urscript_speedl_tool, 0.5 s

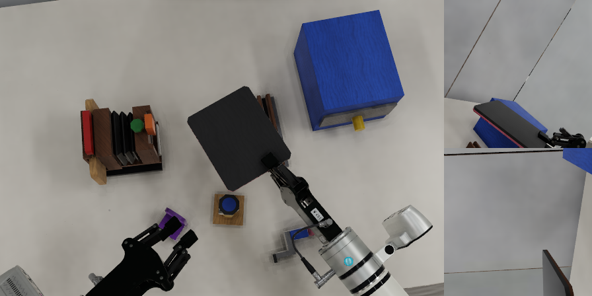R 69 762 181, -62 0 78, 0 100 0, 7. L -57 718 76, 71 11 70, 64 -50 -58, 29. Camera 921, 0 97 26, 100 0 0

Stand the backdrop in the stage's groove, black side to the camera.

speedl(in_tool([-0.065, -0.011, 0.014, 0.00, -0.12, -0.01]), a=5) # right
rq_move(255) # right
speedl(in_tool([-0.001, -0.006, 0.000, 0.02, 0.16, -0.47]), a=5) # left
rq_move(134) # left
